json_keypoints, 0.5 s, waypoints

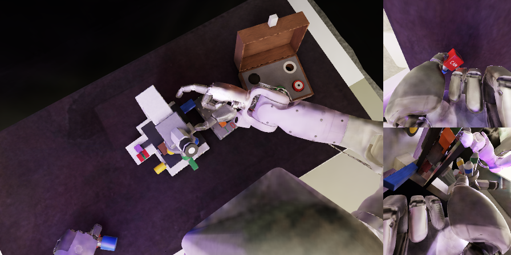R 424 -70 150, 7 96 -26, -99 9 7, 88, tips -68 -43 199, -68 -145 199, -28 -76 100, -9 -79 93, 10 -87 83. L 283 358 51, 16 20 -97, 76 -64 -1, 34, tips -51 75 197, -50 119 198, -23 75 103, -3 77 97, 16 85 87. Camera 247 38 952, 17 -11 -98, -54 -84 0
{"right": {"points": [415.6, -185.3, 180.7, 478.0, -74.6, 146.2, 370.3, -64.7, 153.4], "thumb": [-68.0, -42.8, 199.1], "index": [-67.9, -144.8, 199.0], "middle": [-27.5, -76.4, 99.7], "ring": [-8.8, -79.1, 93.2], "little": [9.5, -86.8, 82.8]}, "left": {"points": [263.7, 333.6, 167.2, 304.0, 340.6, 51.2, 262.5, 375.6, 51.6], "thumb": [-51.1, 74.7, 197.4], "index": [-50.2, 118.9, 198.1], "middle": [-22.6, 75.3, 102.8], "ring": [-2.9, 77.2, 96.9], "little": [15.7, 84.6, 87.1]}}

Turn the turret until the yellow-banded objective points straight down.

{"right": {"points": [413.2, -176.5, 181.0, 476.2, -65.9, 146.2, 367.0, -56.0, 153.5], "thumb": [-67.8, -43.7, 199.3], "index": [-67.6, -144.3, 199.1], "middle": [-27.6, -76.5, 99.6]}, "left": {"points": [263.8, 333.6, 167.2, 298.4, 345.4, 51.2, 268.1, 370.9, 51.5], "thumb": [-51.2, 74.5, 197.5], "index": [-50.2, 118.8, 198.1]}}
